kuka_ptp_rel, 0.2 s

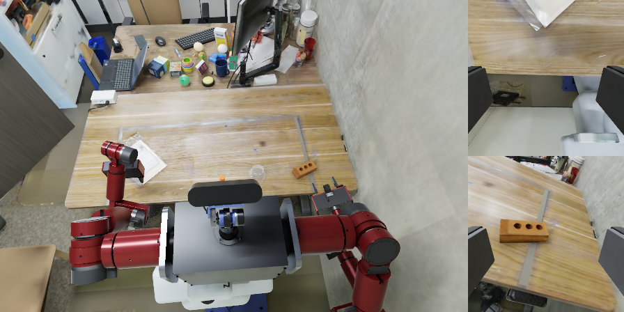R joints 53 -91 78 116 -51 -14 -155, 292 -436 157, 93 0 -37, 13 -94 32, 78. L joints -114 -90 107 -115 -10 138 -24, 377 434 165, -1 1 -100, 2 -100 -1, 78. Camera -184 -14 1309, 49 -2 -87, -7 -100 -2

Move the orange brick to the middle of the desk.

R: PTP_REL {A1 2.14, A2 2.39, A3 -0.29, A4 -0.57, A5 1.94, A6 -1.83, A7 0.58}
